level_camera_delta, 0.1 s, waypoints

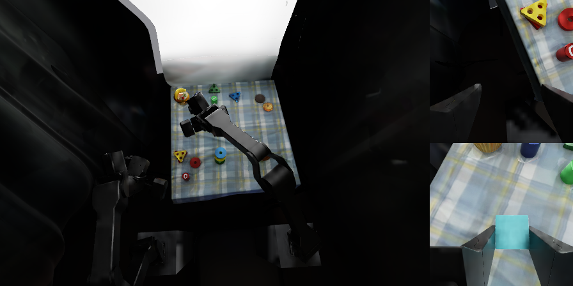R -59 822 432, -22 85 48, 91 0 42, 27. L -241 764 178, 12 91 39, 96 0 -29, 59. Camera 875, -1 93 38, 100 1 0

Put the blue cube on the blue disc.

R517475474499487499495 L500500500500500500499
